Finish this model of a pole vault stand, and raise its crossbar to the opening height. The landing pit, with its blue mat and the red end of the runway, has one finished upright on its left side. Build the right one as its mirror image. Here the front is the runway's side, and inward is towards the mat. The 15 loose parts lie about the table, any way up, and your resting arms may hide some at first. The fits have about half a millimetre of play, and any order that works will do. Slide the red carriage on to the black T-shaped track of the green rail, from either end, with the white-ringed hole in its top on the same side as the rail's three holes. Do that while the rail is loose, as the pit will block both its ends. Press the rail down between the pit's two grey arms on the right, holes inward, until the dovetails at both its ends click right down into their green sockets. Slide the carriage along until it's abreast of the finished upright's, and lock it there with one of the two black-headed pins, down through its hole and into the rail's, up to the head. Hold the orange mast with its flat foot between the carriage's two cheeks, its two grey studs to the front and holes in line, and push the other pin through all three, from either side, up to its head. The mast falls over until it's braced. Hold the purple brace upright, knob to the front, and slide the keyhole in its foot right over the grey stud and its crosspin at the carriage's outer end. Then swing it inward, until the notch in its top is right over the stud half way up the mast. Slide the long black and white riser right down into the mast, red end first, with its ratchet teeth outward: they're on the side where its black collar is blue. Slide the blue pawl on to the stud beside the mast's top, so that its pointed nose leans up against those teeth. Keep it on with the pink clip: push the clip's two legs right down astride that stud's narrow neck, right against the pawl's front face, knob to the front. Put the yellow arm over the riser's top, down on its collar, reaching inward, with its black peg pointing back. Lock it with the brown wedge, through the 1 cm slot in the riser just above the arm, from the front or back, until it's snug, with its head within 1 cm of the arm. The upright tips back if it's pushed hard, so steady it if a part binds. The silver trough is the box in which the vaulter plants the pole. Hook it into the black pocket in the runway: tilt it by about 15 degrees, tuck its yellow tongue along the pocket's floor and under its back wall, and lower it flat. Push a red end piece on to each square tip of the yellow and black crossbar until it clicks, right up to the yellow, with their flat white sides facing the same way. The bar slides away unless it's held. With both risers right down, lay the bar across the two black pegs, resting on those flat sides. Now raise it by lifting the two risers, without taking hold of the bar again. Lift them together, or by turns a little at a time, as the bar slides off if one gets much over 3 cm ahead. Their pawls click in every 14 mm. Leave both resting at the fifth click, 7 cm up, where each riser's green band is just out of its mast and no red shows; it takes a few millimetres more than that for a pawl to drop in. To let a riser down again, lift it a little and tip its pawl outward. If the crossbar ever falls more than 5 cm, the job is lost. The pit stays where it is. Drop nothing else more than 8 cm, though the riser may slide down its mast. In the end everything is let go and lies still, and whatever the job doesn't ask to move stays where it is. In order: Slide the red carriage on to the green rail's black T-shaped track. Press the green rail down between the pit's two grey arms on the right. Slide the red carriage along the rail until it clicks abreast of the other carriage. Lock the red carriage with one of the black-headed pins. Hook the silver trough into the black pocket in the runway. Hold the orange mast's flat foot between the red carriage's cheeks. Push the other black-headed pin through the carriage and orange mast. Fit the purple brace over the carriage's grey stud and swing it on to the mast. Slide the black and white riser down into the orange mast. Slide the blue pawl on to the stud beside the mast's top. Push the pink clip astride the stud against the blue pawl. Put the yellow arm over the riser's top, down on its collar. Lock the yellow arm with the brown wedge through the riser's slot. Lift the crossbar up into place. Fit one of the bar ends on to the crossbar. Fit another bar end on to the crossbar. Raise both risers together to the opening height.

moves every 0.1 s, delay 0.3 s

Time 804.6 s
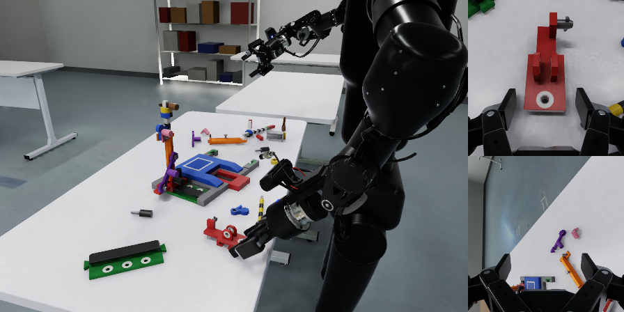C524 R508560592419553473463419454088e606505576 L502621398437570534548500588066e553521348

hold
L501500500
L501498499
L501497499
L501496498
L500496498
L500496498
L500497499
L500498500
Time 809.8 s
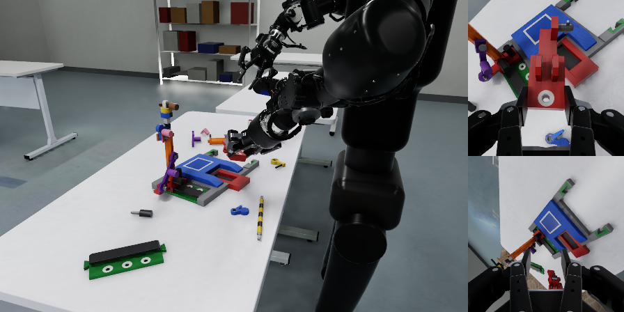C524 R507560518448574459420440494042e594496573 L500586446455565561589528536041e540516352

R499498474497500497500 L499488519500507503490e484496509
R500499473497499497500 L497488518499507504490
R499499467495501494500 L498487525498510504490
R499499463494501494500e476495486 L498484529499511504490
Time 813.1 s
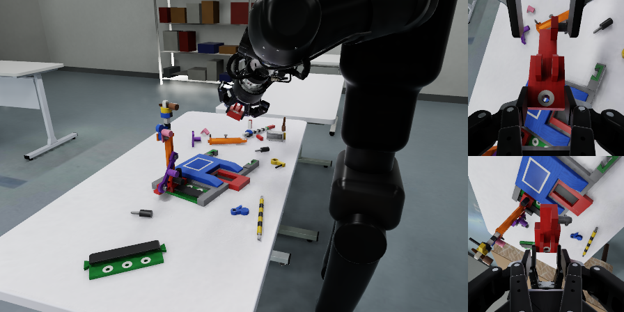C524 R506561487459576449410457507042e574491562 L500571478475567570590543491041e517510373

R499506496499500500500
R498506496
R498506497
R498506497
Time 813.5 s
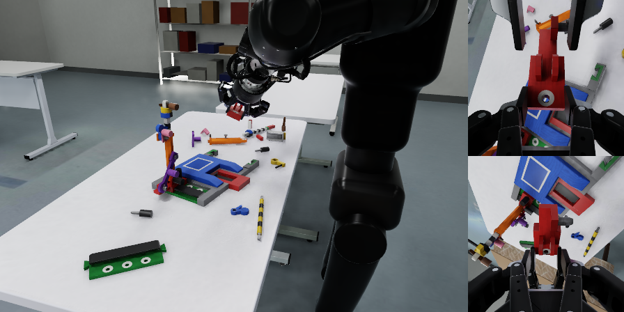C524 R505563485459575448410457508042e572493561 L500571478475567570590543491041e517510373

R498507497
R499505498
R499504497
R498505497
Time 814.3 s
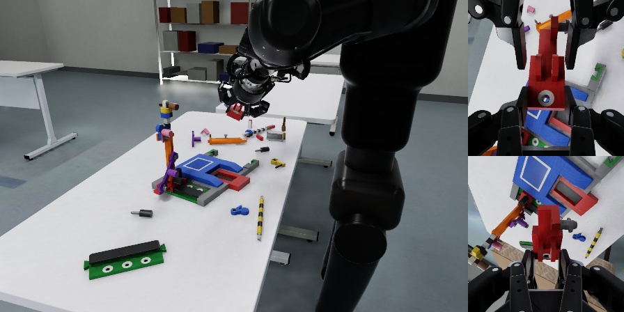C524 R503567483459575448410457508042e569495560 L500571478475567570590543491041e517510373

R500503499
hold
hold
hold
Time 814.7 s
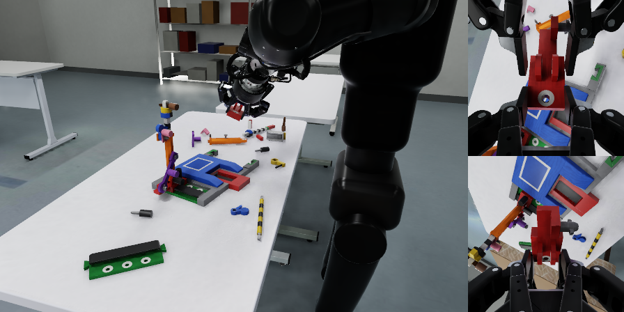C524 R502568482459575448410457508042e568496559 L500571478475567570590543491041e517510373

R500501500500500500460
R500500500500500500460
R500500500500500500472
R500500500500500500477
R500500500500500500477
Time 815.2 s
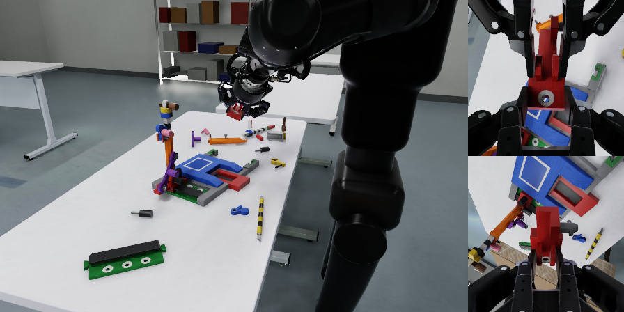C524 R503568482459575448410457508023e568496559 L500571478475567570590543491041e517510373

R500500500500500500477
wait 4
L500500500500500500520
L500500500500500500520
L500500500500500500517
hold
hold
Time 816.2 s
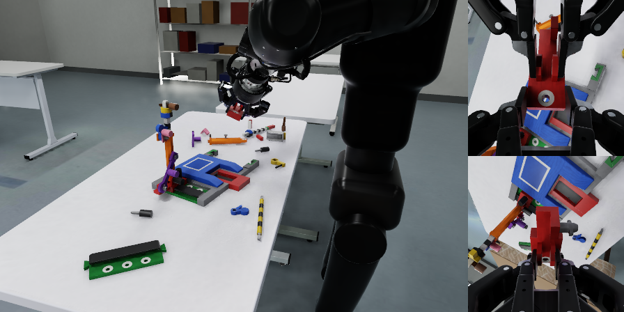C524 R503568482459575448410457508023e568496559 L500571478475567570590543491056e517510373

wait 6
L501498497
L502495494
L503492492
L504490490
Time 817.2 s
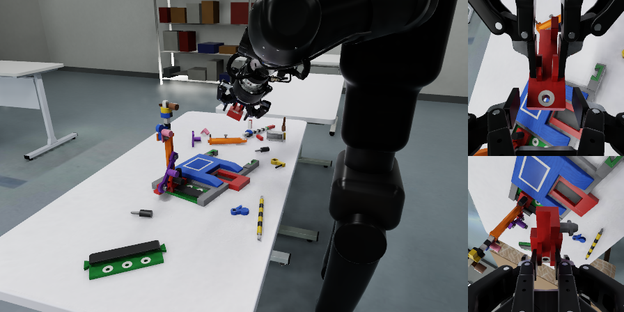C524 R503568482459575448410457508023e568496559 L500571477475567570590543491059e517509372

L505487486
L506484483
L503489489
L500496496e502492498
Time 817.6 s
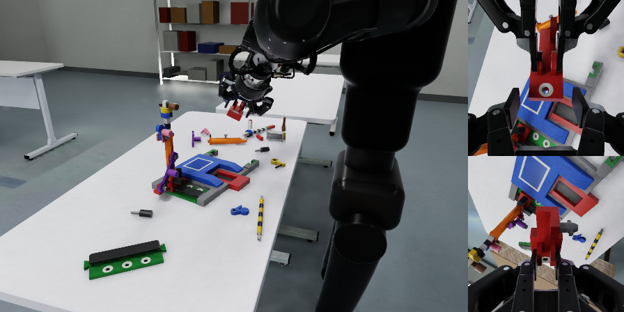C524 R503568482459575448410457508023e568496559 L501566473475567570590543491059e519506368

hold
hold
hold
hold
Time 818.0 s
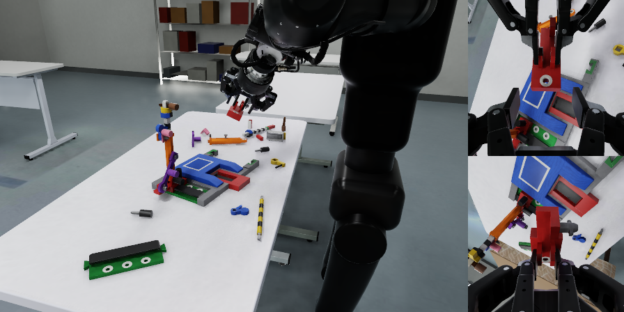C524 R503568482459575448410457508023e568496559 L502564470475567570590543491059e522503365

L495507490494502502500
L489514479489505505500
L483516473487505506493
L483517471486505506493
L488511480490504504500
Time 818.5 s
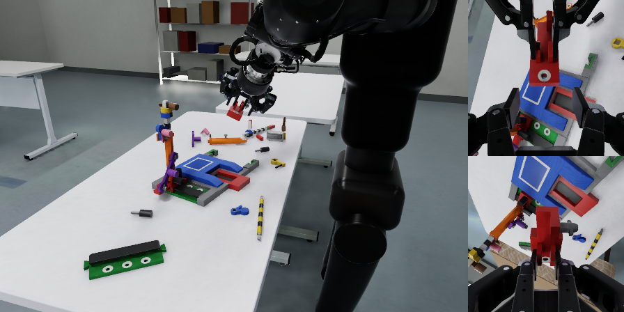C524 R503568482459575448410457508023e568496559 L501567466475571566588545484059e522501365

L488511480490504504495e498484504
L485514475487505506500e497481506
L487509481491503505500
L488510481491504504500
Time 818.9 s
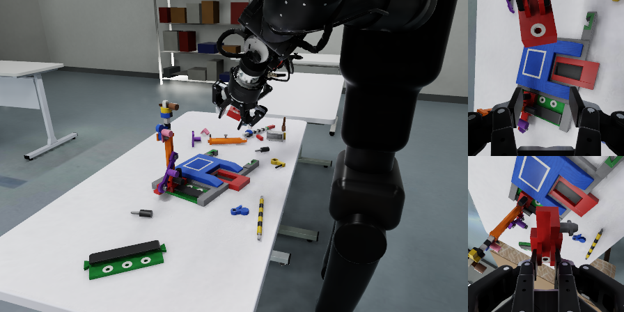C524 R503568482459575448410457508023e568496559 L496573457475580555583547470051e522497365

L486516474487506505500
L488511481490504504500e495479513
L486508483490504506500
L484513477488506507500
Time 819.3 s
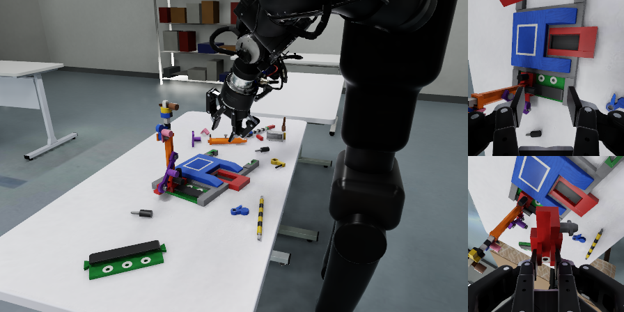C524 R503568482459575448410457508023e568496559 L491579446473586543578546457049e521491368

L488510482491505505500
L487508482490505505500
L485513476487506506500
L487509482490504505500
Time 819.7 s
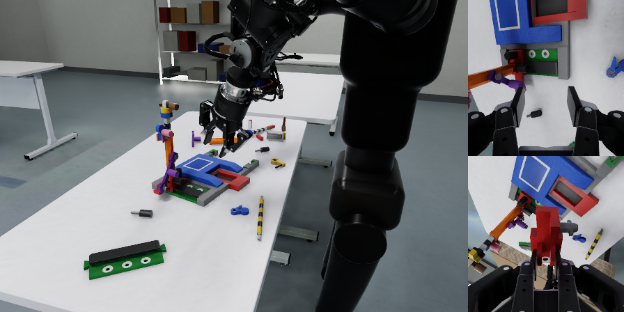C524 R503568482459575448410457508023e568496559 L486583438469589532571544446049e519483375

L488510482490505504500
L485514476487506506500e491491534
L488510481490504505500
L489510482489505504500
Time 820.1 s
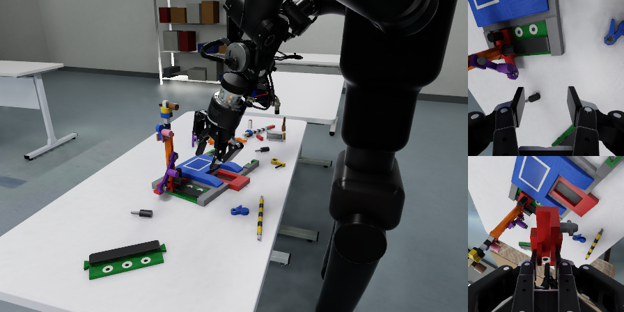C524 R503568482459575448410457508023e568496559 L481588430465591521564540435049e516478383

L484514475487506506500e492502531
L488511481490505505500
L490511481489505504500
L485514475487506506500
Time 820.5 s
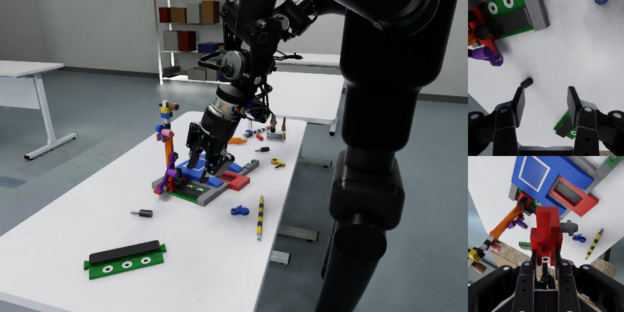C524 R503568482459575448410457508023e568496559 L476593421459591508557533424049e513477393

L489512481490504504500e495509528
L490512481490505504500e495511529
L485514476487507506500
L490511480489504504500
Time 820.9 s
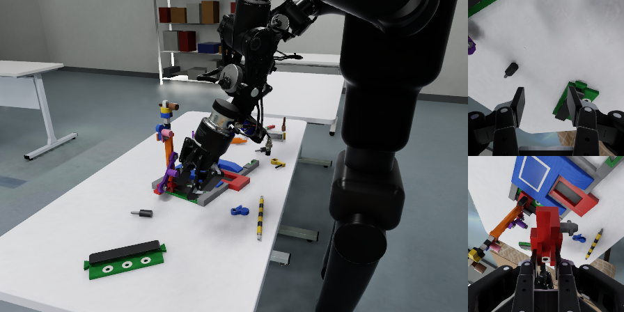C524 R503568482459575448410457508023e568496559 L472598412454589497550524417049e510481403

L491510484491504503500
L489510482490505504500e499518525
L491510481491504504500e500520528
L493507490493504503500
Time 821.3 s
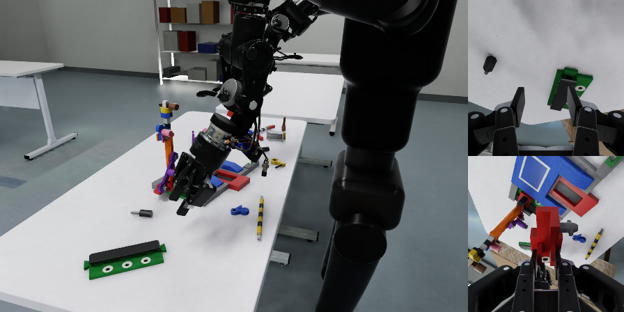C524 R503568482459575448410457508023e568496559 L467603405448584488543514411049e509487411

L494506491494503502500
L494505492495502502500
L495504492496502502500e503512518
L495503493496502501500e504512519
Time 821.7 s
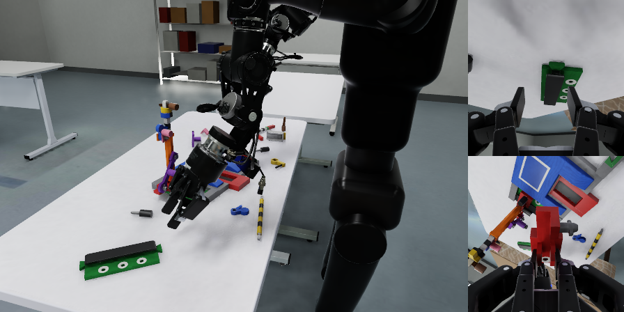C524 R503568482459575448410457508023e568496559 L464606399443580482538506408049e509493419

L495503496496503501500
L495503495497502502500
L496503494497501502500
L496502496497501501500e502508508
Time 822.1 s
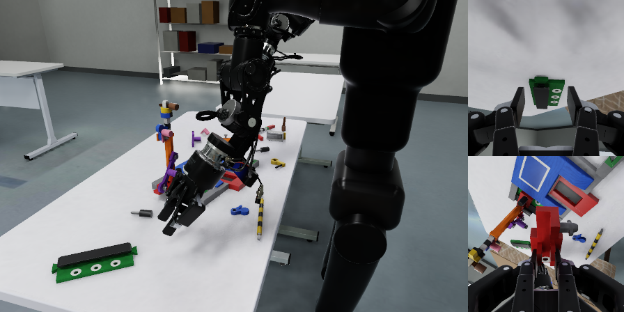C524 R503568482459575448410457508023e568496559 L462608396442578479536502407049e509497423

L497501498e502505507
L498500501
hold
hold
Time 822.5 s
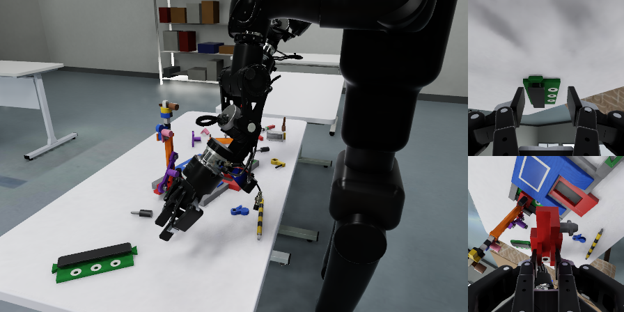C524 R503568482459575448410457508023e568496559 L461609394440577477535499406049e509500424

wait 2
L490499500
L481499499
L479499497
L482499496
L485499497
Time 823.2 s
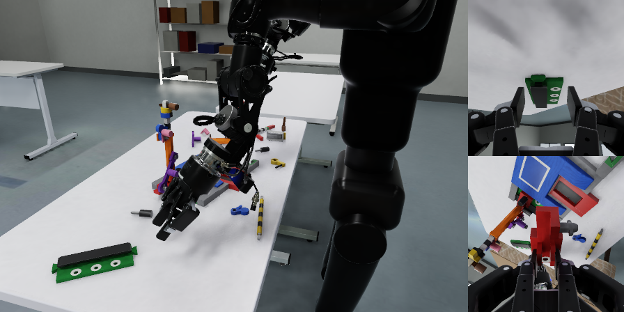C524 R503568482459575448410457508023e568496559 L458609394440577478534499406049e509500424

L488500497e501506504
L491500497e501506505
L492500500
L492500500
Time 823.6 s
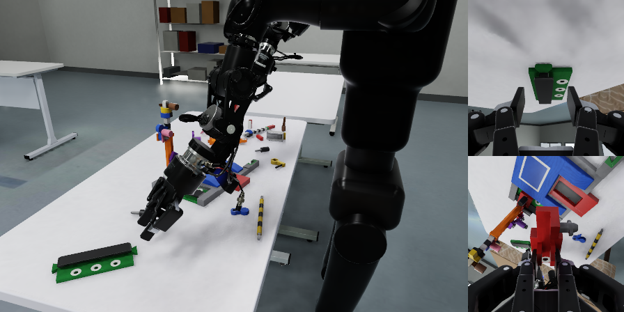C524 R503568482459575448410457508023e568496559 L451609393440577477535499406049e509502424

L493500499
L493500498
L494500497
L497500497
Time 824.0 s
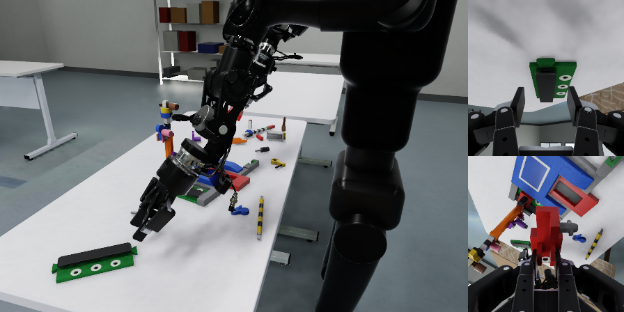C524 R503568482459575448410457508023e568496559 L448609393440577478534499406049e509503424

L499500498
hold
hold
hold
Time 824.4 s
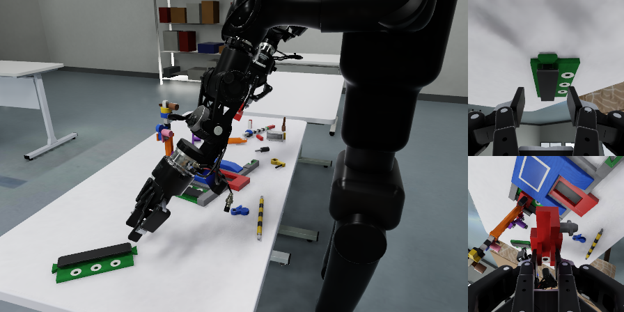C524 R503568482459575448410457508023e568496559 L446609393440577478534499406049e509504424

hold
L499502498
L497504497
L497505497
L496505497
L496505498
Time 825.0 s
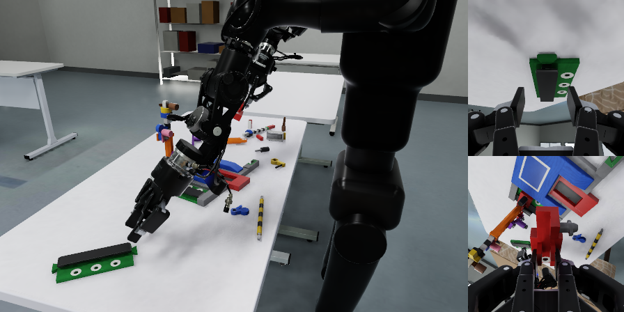C524 R503568482459575448410457508023e568496559 L446609392440577477534499406049e509505423

L497505498
L497505497e502509502
L497505497e502510502
L496505501
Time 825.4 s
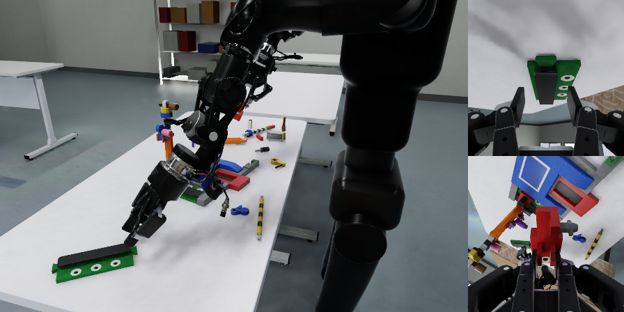C524 R503568482459575448410457508023e568496559 L444611391440577477534499406049e509507422

L496506501
L496506499
L497506498
L496505497
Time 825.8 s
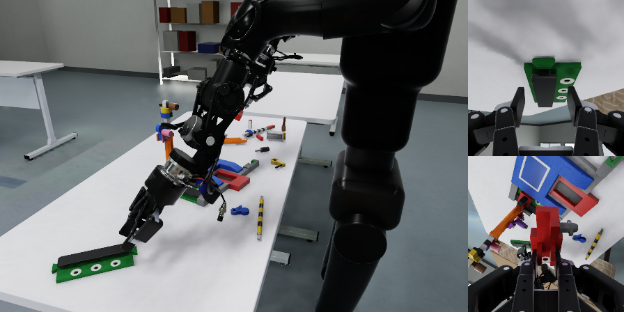C524 R503568482459575448410457508023e568496559 L443613391440577477534499406049e509511422

L496506498
L496506498
L498504498
hold
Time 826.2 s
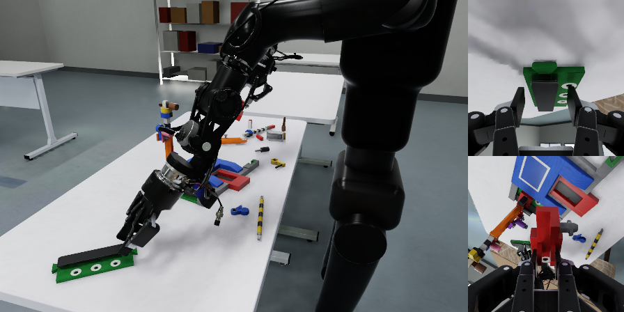C524 R503568482459575448410457508023e568496559 L441616390440577477534499406049e510513421

hold
hold
L500500500500500501460
L500500500500500501460
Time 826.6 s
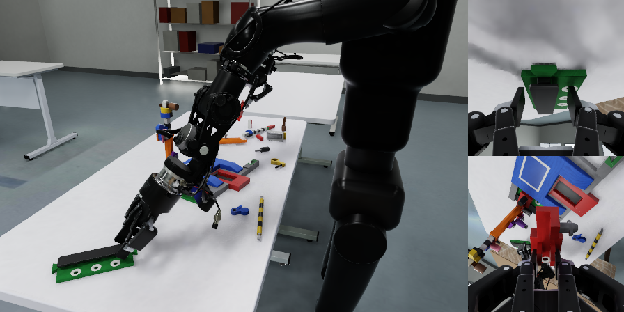C524 R503568482459575448410457508023e568496559 L440617389440577477534499406049e510515420

L501500501501500500465
L501500501501500500472
L501500501500499500472
L500501501500499500472
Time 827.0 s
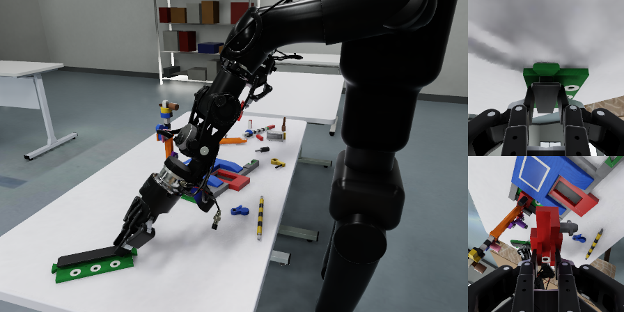C524 R503568482459575448410457508023e568496559 L440617389439576477534499406028e510515420

L500500501
hold
hold
hold
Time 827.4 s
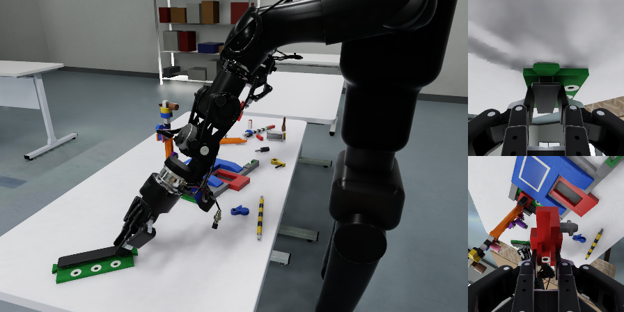C524 R503568482459575448410457508023e568496559 L440617389440576477535499406028e510515420

R492504506497506497490
R484507511495512495490
R480511514495515494490
R480511513495515494490
R480511513495515494490
R481511512495515494490
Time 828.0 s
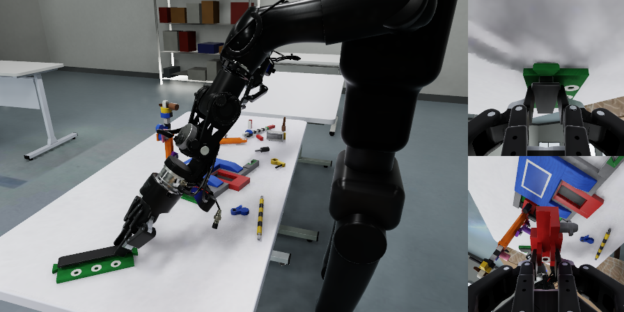C524 R497570486456574450410463524023e568499559 L440617389440576477535499406028e510515420

R481512513495515494490
R481512513495514494490
R480512513494515494490
R480511512494515494490
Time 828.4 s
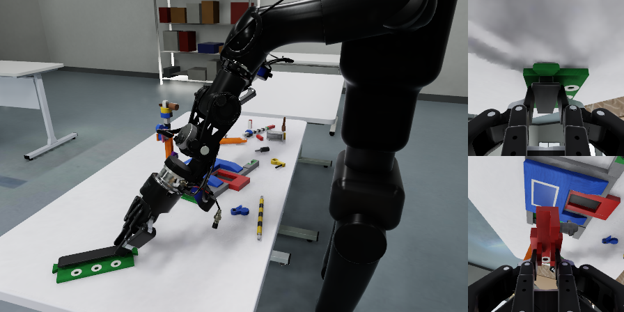C524 R488574492452575455415473546023e566504557 L440617389440576477535499406028e510515420

R481512512495515494490e491504489
R480511512495515494490e490502487
R487505507498508497490
R489505505498506497490
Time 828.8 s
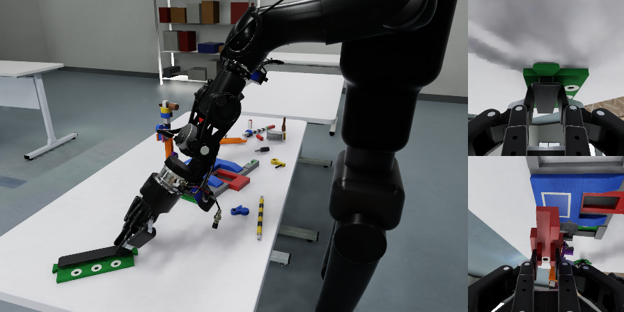C524 R480578497449576460426485566023e563508554 L440617389440576477535499406028e510515420

R488506507497508496490
R488507507497509497490
R494505503498506498490
R496505502498504498490e495495494
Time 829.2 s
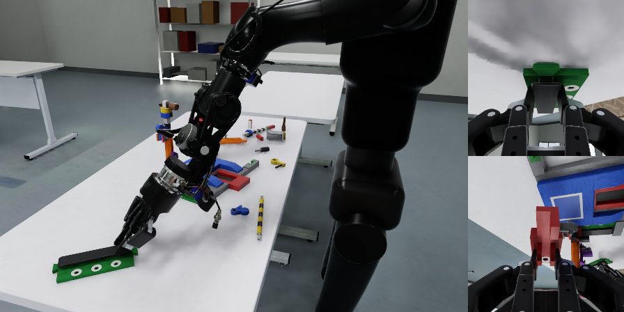C524 R474580501448577463435492575023e560508551 L440617389440576477535499406028e510515420

R494504504498504498490e494493492
R492501505500504499490
R493501502499504499490
R495503503498504498490
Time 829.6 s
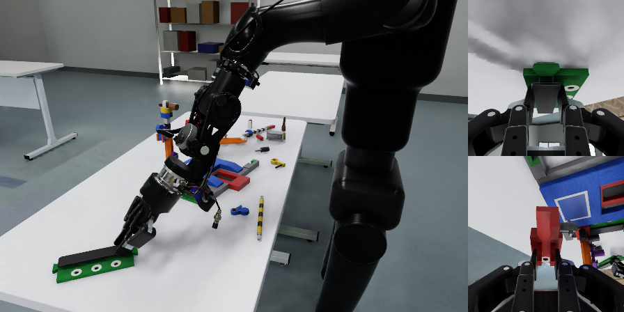C524 R471582503448578465441496581023e559509548 L440617389440576477535499406028e510515420

R495504503498504498490
R496504502499503499490
R499502499e497496496
Re498494497
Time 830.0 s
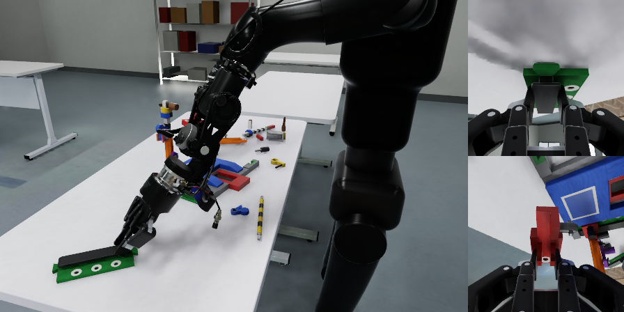C524 R468583505447578467446499584023e557509546 L440617389440576477535499406028e510515420

hold
hold
hold
hold
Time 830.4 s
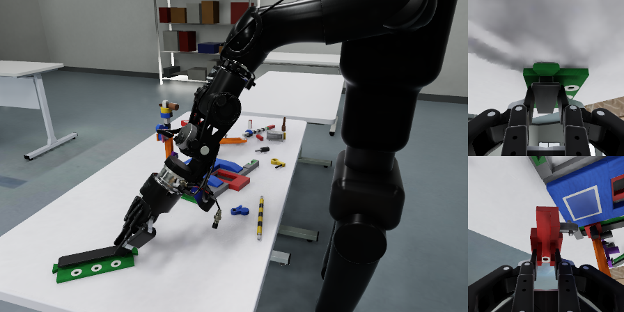C524 R468583505447578467447500585023e557508545 L440617389440576477535499406028e510515420

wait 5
L500487500
L500474500
L499468499503494502490
L503470496506488503490
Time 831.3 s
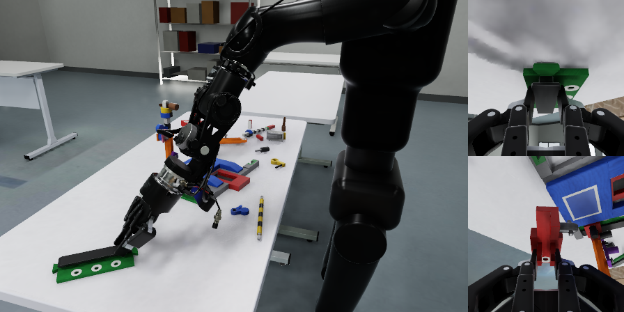C524 R468583505447578467447499585023e557508545 L442616390441577477536499407028e509512421

L506477496507484503490
L506481497507483504490
L506485499507483503490
L506486498507483503490
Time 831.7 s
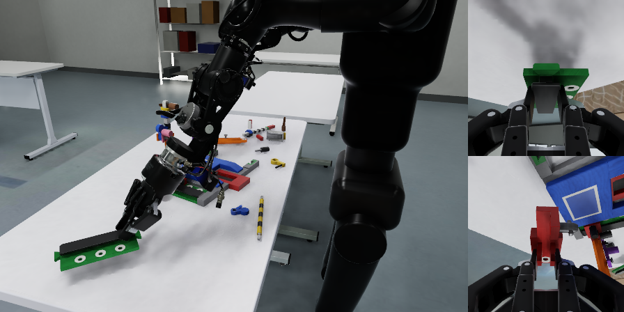C524 R468583505447578467447499585023e557508545 L444605389443578474549507413028e509502422

L505486499508483503490
L506487499508482502490e499481487
L506487499507482502490e500482487
L506487500508482502490
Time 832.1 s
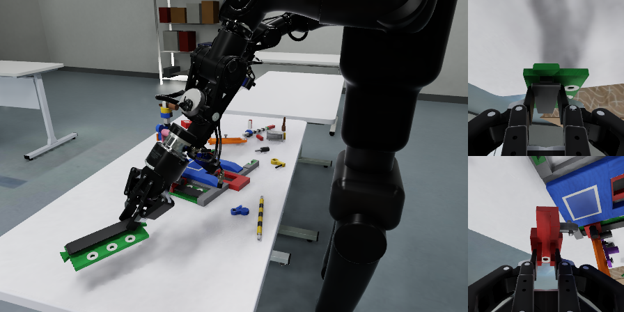C524 R468583505447578467447499585023e557508545 L448600390447579469569518430028e509494421

L506488500507483501490
L505488501507482501490
L505489501507482501490
L504488502507483502490
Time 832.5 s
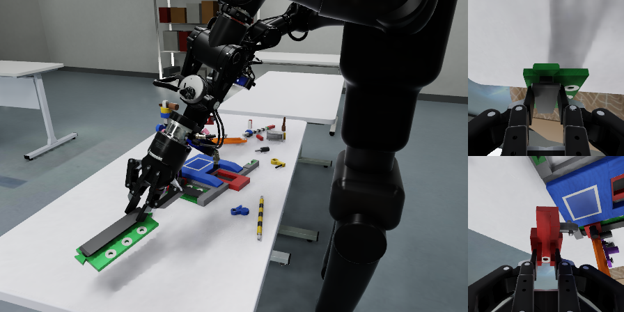C524 R468583505447578467447499585023e557508545 L451596390455582465584525452028e509488417

L505489502507483501490
L506490502508482500490
L504489502508482500490
L503489502507482500490
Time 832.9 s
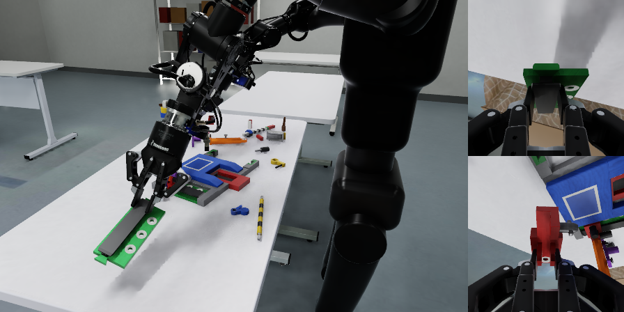C524 R468583505447578467447499585023e557508545 L455593392465586464593529479028e510484415

L504490503507482500490
L505491504507483500490
L505491504507483500490
L504491504508482499490
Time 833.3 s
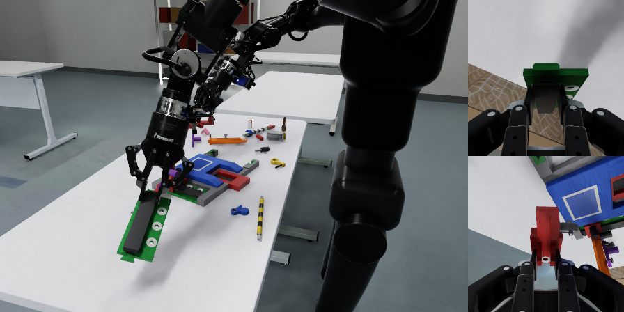C524 R468583505447578467447499585023e557508545 L459590394476591466596528508028e510481412

L504491504508482499490
L504492504507483499490
L505492504507483498490
L504492505508482498490
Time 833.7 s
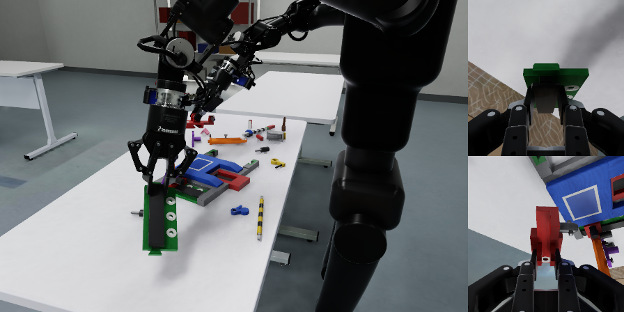C524 R468583505447578467447499585023e557508545 L462587396486595472591524535028e511479409

L504493505508482499490
L505494505507483498490
L504493505507483498490
L504494506508483498490
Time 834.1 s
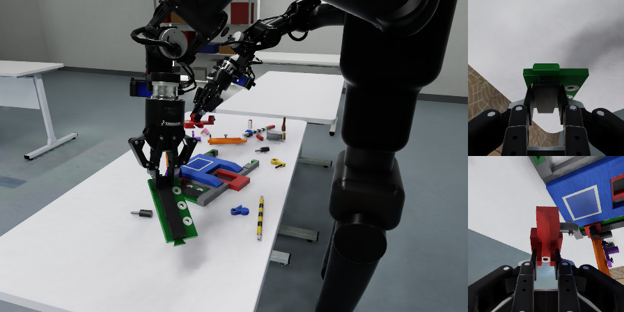C524 R468583505447578467447499585023e557508545 L466585400496598481579515559028e511478405

L505495505508483497490
L505495506508482497490
L505495507507482497490
L505495506507483497490
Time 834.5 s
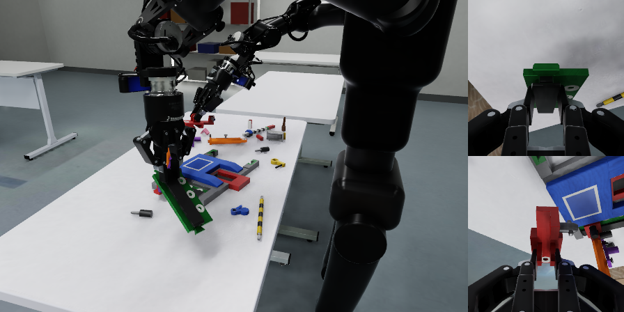C524 R468583505447578467447499585023e557508545 L468583403504600492562504578028e511478402

L505496506508483497490
L505496506507483497490
L505497507507483497490
L506497507507483496490
